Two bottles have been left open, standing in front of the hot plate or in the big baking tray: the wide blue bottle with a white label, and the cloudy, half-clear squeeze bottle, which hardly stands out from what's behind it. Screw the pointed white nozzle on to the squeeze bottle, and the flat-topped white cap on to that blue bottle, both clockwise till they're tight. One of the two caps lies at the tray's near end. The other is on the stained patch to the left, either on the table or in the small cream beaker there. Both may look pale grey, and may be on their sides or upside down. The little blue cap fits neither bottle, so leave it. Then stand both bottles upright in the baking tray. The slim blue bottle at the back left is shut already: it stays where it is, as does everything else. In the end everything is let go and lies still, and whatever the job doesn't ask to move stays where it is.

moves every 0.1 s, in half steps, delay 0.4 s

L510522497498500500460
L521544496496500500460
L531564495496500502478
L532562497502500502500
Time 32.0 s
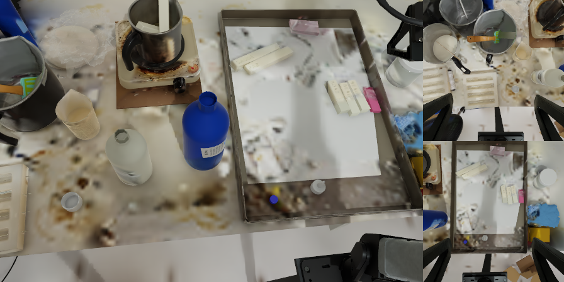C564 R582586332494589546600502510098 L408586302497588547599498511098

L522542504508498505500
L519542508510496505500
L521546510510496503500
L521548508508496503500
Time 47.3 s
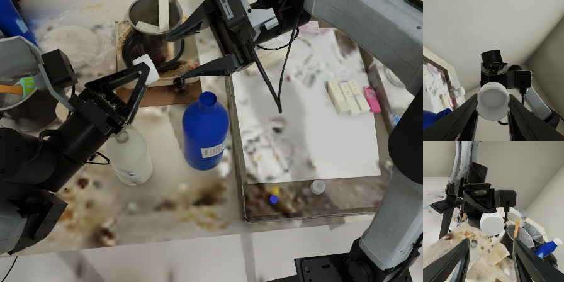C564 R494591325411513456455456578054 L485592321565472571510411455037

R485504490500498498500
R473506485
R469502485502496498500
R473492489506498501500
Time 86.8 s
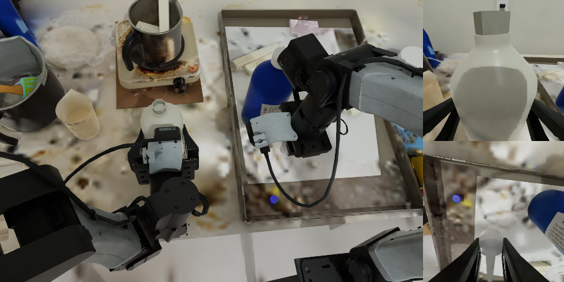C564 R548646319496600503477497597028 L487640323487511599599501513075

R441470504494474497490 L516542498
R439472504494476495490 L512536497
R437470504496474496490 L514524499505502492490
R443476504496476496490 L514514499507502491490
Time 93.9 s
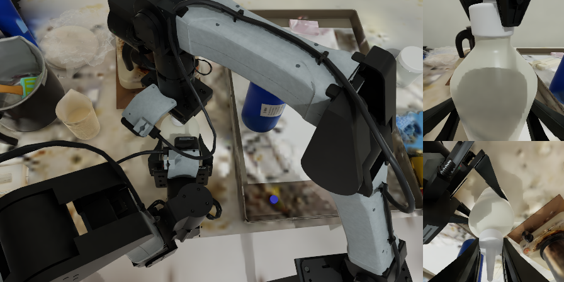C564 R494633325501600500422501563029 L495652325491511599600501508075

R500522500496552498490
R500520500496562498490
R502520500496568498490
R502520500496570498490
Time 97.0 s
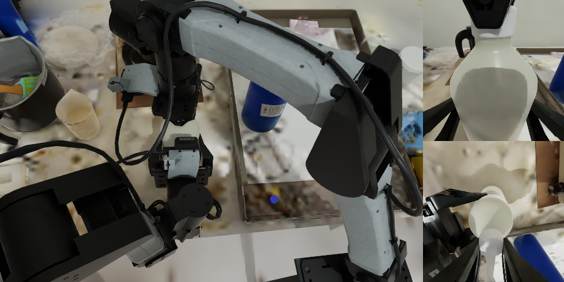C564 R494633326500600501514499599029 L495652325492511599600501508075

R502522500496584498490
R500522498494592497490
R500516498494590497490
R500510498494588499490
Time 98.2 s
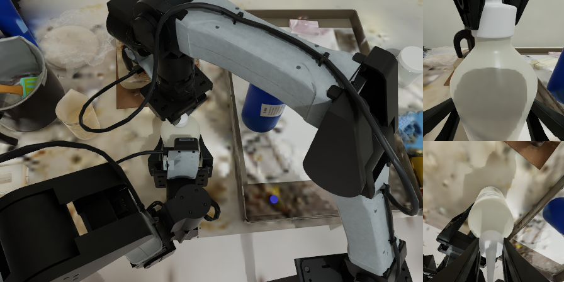C564 R494633326502600502580498560029 L495652325494511599600501506075

R496500498496594504490
R496496498496576502490
R496494498496566502490
R496494496496566504490
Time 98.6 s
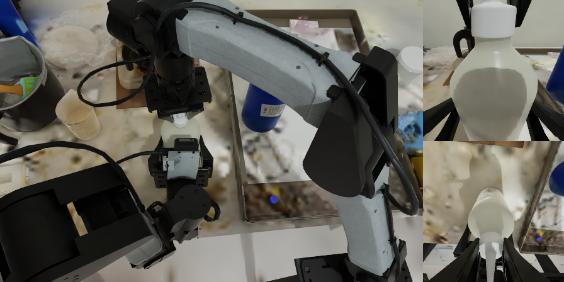C564 R495633326502600502599498517029 L495652325494511599600500506075

R496494498496566504490
R496494498496558504490
R494494497496550504490
R494494497496542504490
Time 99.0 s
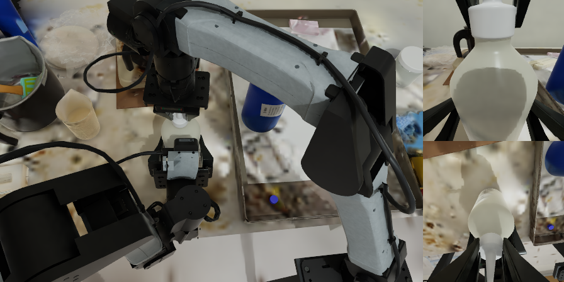C564 R495633326503600502600497495029 L495652324494511599600500506075

R494494497498536504490
R494494497498534504490
R494494497498534504490
R494494499498532504490
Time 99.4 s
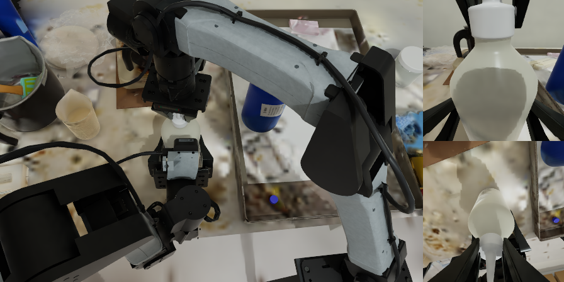C564 R495633326503600501599497483029 L495652324494511599600500506075

R494494499498528504490
R494494499498522504490
R494494497500516504490
R494494499500510504490
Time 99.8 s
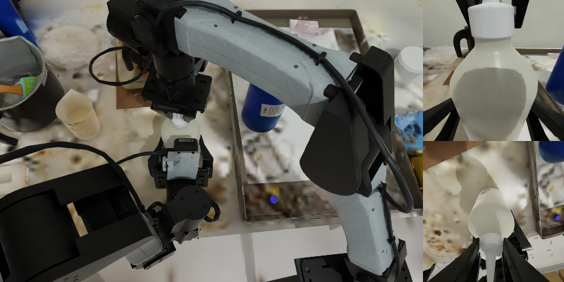C564 R495633326503600501598497478029 L495652324494511599600499506075

R496494500
R496494502 L500500502499498506490
R496494502 L502500502499498506490
R498494502 L500502502499498506490
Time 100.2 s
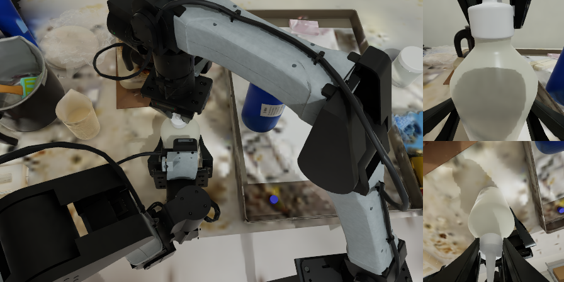C564 R495633326503600499595497468029 L495652324493511599600499507075

R498496502 L500502502499498506490
R498496500 L500502502499498506490
R498496500 L500502502499498506490
R498496500 L500502502499498506490
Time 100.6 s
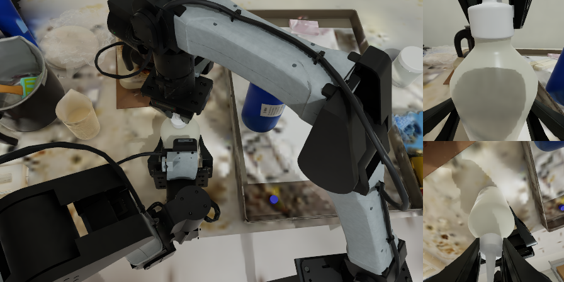C564 R495633326503600499594497466028 L495652324493511599600499507075

R498496500
R500496500
R500498500502496502525
R498500500502496502524
R502500500502492500516
R512500503505490494500
R516500504505490492500
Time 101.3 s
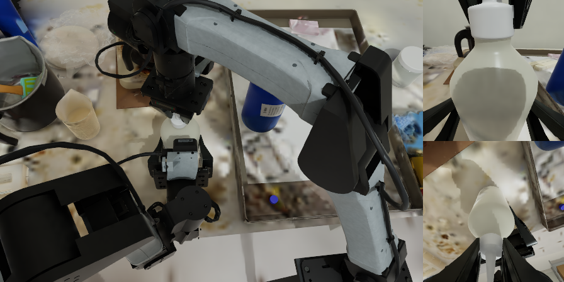C564 R495633326502600498594497465032 L495652324493511599600499507075

R518500504505490492500
R518476504509488495500
R514454503510490499500
R519420514515490506500 L498476500
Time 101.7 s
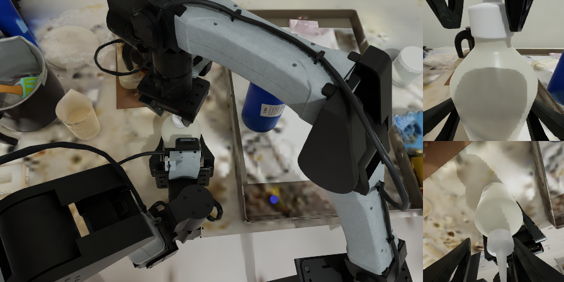C564 R493633325498600497593501463051 L496652325492511599600501508075

R522392524521490510500 L498452500
R546400541521488508500 L500426500
R569422551520486504500 L504400502
R588452559517486496500 L510378505507502487490
R597468552513486491500 L538366504511510475490
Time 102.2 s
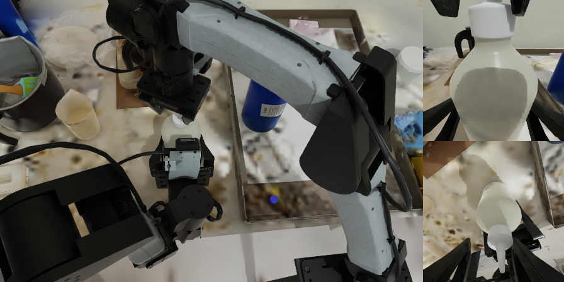C564 R493629325496600499593503465051 L495652324492511599600502508075

R594472542511482489500 L560368500513518469490
R595470534511482489500 L579374496513524467490
R595464532513480489500 L597378496514530465490
R599464530513480489500 L609372493514532463490
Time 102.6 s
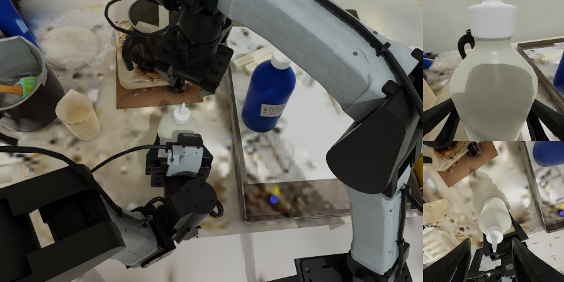C564 R502617334489599506594512467051 L494645323492516598599514506075

R572474522511484489500 L585380499516524461490
R572478520509484489500 L583376499516524461490
R576480524509484489500 L589380499514526461490
R590476527511482489500 L607374499514530461490
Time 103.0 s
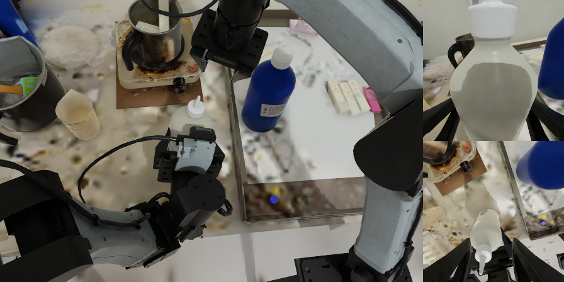C564 R515612339490599509595512472051 L503640322503519598599515494075

R574478522511486491500 L591376499516522459490
R572476522511484491500 L589380497514524461490
R574476524511484491500 L591398497514524463490
R585476529511482491500 L607406499512528463490
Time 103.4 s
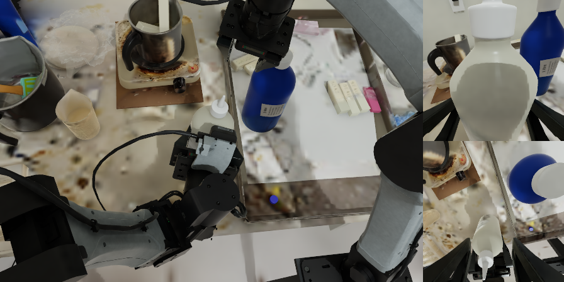C564 R523610342491599511596512475051 L511638322513521597598514483075

R597474532513484491500 L617412496512530463490
R568478519511486493500 L615436496512532465490
R536486506507486493500 L611448499509532467490
R512492501505486494500 L588442501512526465490
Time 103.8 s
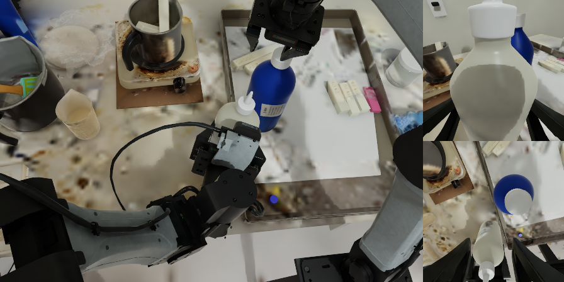C564 R535607347491598515597512479051 L524634321526521594595511471075

R506496499503488494500 L576442506512522461490
R506496499503490494500 L565440513514520459490
R506496499502492496500 L557446514515514457490
R504496498502494496500 L545460509514510459490
